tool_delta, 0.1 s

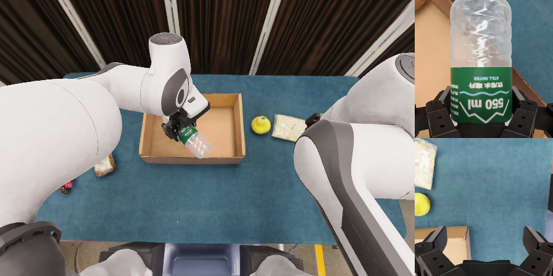R 256 536 163, 0 100 -1, -4 0 -100, 85. L -65 682 285, 5 97 -25, -70 -14 -70, 60. Camera 855, 1 93 36, 100 -1 0

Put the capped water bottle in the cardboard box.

L510453507499504502490
